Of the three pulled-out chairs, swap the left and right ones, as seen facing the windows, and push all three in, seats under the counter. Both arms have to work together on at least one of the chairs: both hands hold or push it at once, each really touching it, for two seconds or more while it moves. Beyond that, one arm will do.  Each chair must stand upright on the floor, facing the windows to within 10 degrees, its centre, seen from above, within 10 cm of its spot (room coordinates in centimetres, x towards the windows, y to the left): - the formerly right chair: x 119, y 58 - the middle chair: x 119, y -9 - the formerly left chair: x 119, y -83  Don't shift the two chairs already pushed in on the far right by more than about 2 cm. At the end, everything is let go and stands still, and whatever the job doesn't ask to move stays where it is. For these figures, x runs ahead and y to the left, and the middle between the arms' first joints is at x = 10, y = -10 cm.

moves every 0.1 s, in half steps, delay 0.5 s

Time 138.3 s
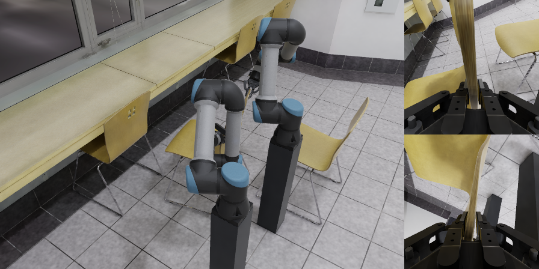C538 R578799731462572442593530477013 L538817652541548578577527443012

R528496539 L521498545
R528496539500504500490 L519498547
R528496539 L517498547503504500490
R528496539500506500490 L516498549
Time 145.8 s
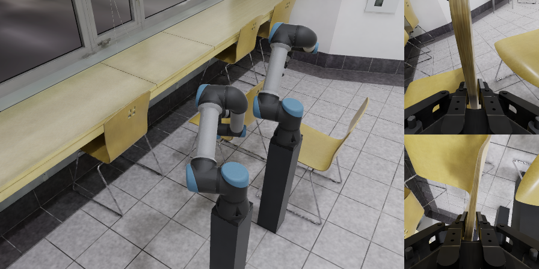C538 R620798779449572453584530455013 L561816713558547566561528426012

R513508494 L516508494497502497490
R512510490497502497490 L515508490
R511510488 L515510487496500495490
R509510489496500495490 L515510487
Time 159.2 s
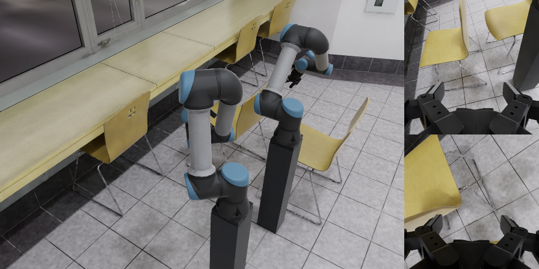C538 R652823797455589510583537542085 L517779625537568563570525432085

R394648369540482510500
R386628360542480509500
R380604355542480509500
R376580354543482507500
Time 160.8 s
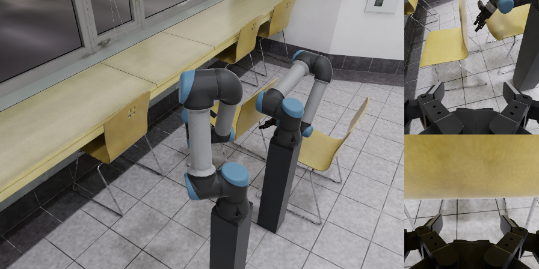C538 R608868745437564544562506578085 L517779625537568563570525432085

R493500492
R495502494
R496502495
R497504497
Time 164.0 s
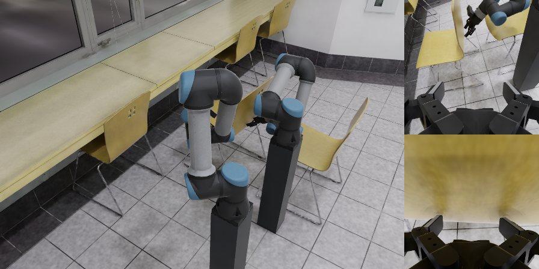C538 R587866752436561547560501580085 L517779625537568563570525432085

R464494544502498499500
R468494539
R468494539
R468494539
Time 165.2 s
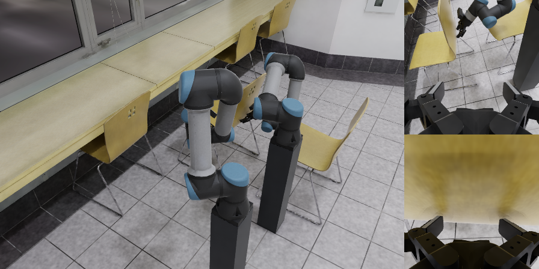C538 R576866764436561547559501581085 L517779625537568563570525432085

R465492539
R463492540
R462492541
R463492543
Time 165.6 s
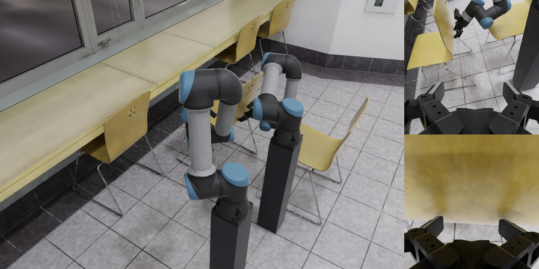C538 R572866768435560546559501581085 L517779625537568563570525432085

R461492544503498500500
R468492539
R465492539
R465492539
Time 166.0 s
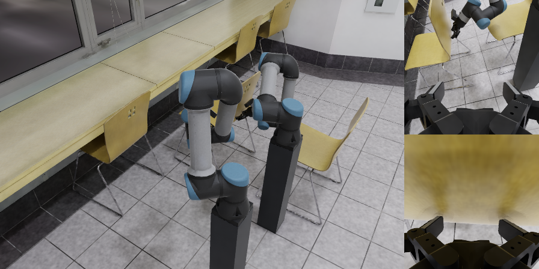C538 R568866772435561546558501581085 L517779625537568563570525432085

R463492540
R463494540
R462494541
R462494541503498500500
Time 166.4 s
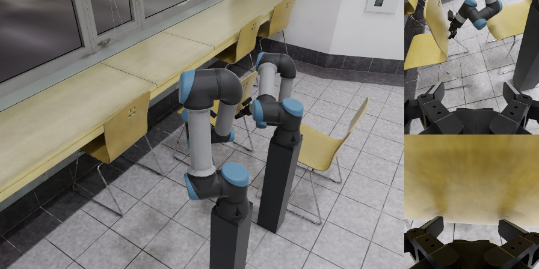C538 R564866776435561546558501581085 L517779625537568563570525432085

R460494540
R465494536
R464496534
R464496534500498500500
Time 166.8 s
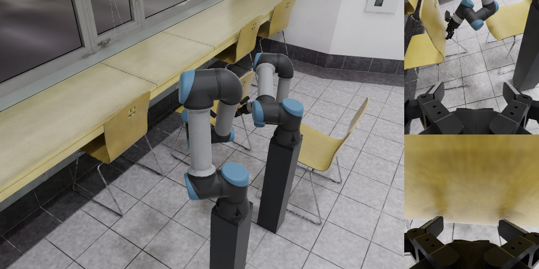C538 R560866780435561546558501582085 L517779625537568563570525432085

R462496536
R461498537
R461498537
R461496537
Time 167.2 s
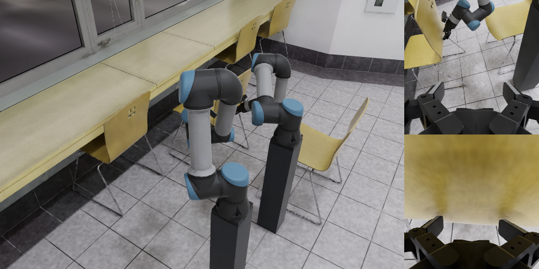C538 R556866784435560546557500582085 L517779625537568563570525432085

R461496537
R464496534500498500500
R464496534
R464498534
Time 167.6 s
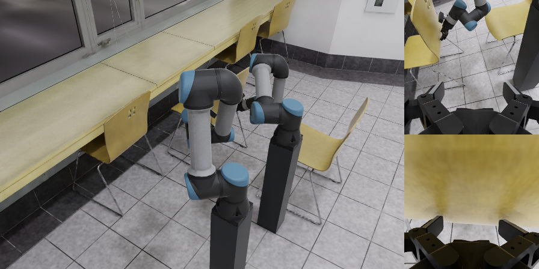C538 R552865788434560545557501582085 L517779625537568563570525432085

R462498536
R461498537
R461498537503498500500
R459496538
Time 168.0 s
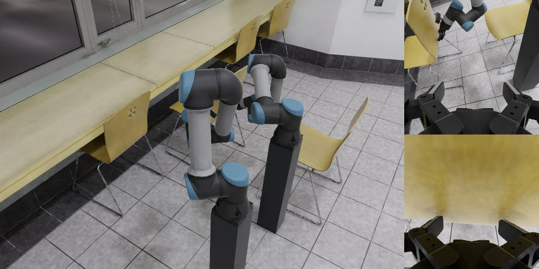C538 R548865792434561545557501582085 L517779625537568563570525432085

R459496538
R462496533
R462496533
R462496533
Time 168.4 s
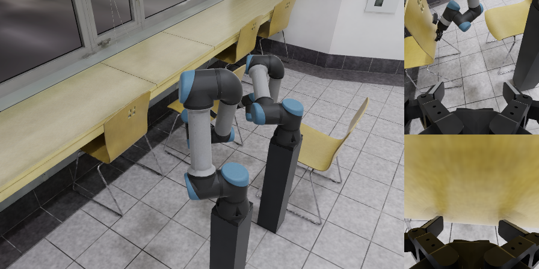C538 R544866796434561544556501583085 L517779625537568563570525432085

R461496534500498500500
R459496535
R459496535
R458496537
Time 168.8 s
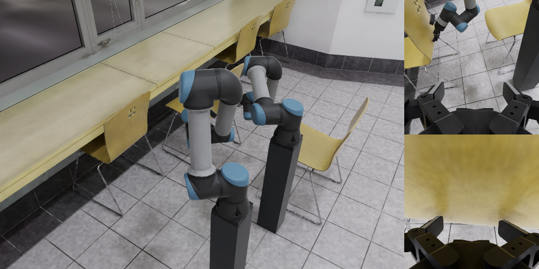C538 R540866800434560545556500583085 L517779625537568563570525432085

R458496537
R462496533
R462496533
R462496533500498500500
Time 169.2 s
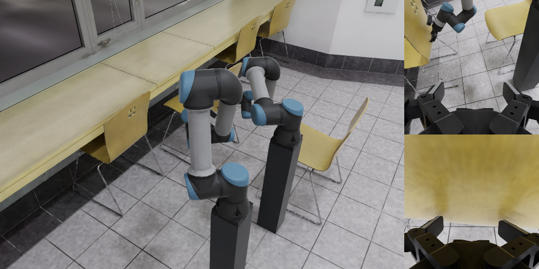C538 R536866804434560544556500583085 L517779625537568563570525432085

R461496534
R459496535
R458496537
R458496537
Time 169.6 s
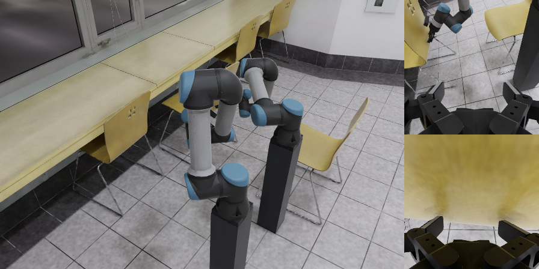C538 R532866808434561544556501583085 L517779625537568563570525432085

R458494537503498500500
R462494533
R462494533
R461494531
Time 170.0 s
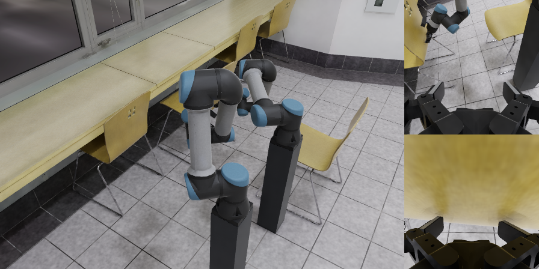C538 R528866811433561543555501583085 L517779625537568563570525432085

R459496533
R458494534
R456494535500498500500
R456494535
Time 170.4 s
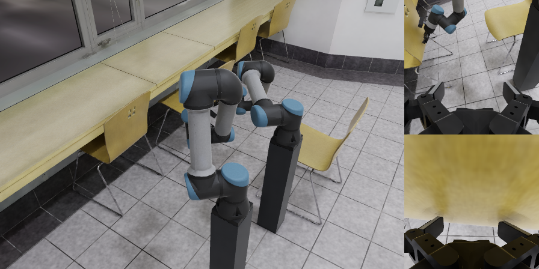C538 R524866816433561543555501584085 L517779625537568563570525432085

R456494535
R461496531
R461496531
R461496531
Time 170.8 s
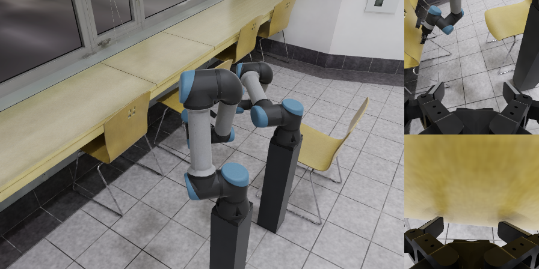C538 R520866819433561543555500584085 L517779625537568563570525432085

R459496533501498502500
R458494534
R455494534
R455494534
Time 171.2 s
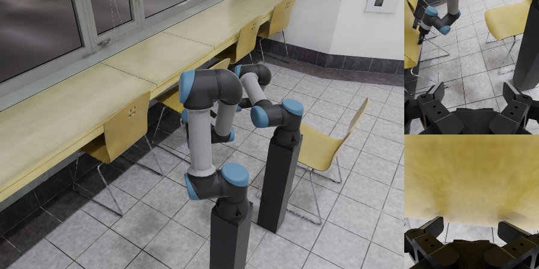C538 R516866823433561543554500584085 L517779625537568563570525432085

R455494534
R460494530
R460496530
R460494530500498500500
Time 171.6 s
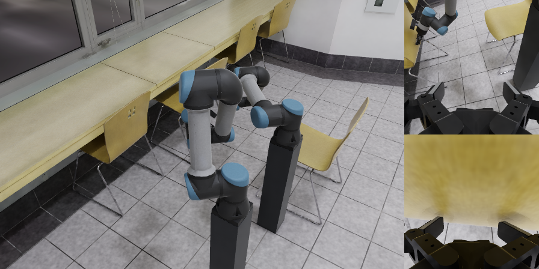C538 R512866827433561543554501584085 L517779625537568563570525432085

R458496531
R457496532
R457496532
R455494534
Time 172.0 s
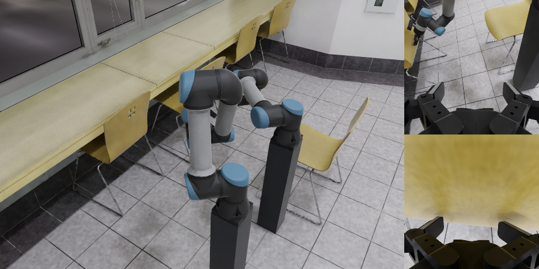C538 R508866831432560542554501584085 L517779625537568563570525432085

R455494534
R460494530500498500500
R467494520
R476494513
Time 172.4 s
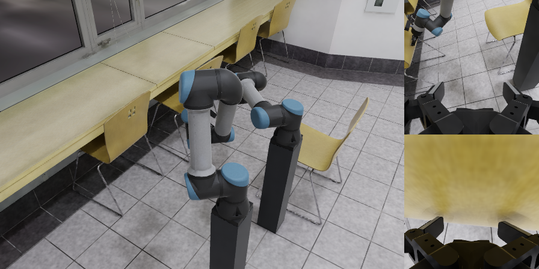C538 R504866835432561542553501585085 L517779625537568563570525432085

R494494500
R509494489
R520494480
R528494478
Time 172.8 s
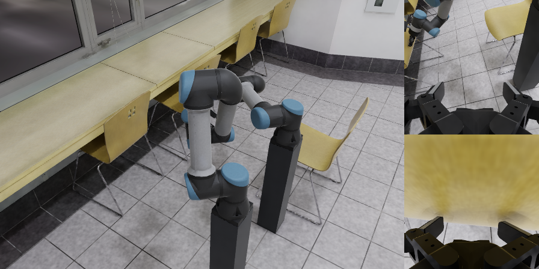C538 R500866838432561542553501585085 L517779625537568563570525432085

R534492475
R537490476
R536490477
R533480480
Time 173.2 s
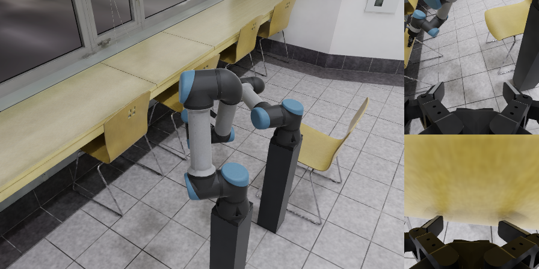C538 R499866839432561541553501585085 L517779625537568563570525432085

R530470482
R527462485
R528456486
R526454488
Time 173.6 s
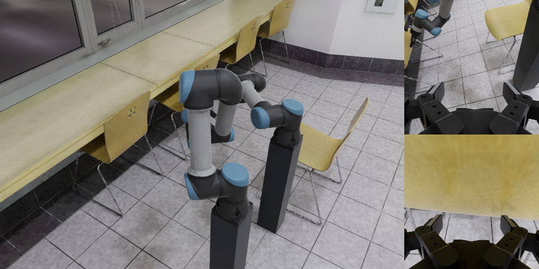C538 R503867835432561541552501585085 L517779625537568563570525432085

R526452488
R525452486
R524454487
R516462491
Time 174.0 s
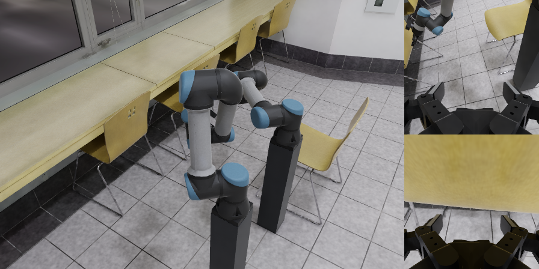C538 R507865833432561541552501585085 L517779625537568563570525432085

R512472495
R506480500
R503484503
R501488504
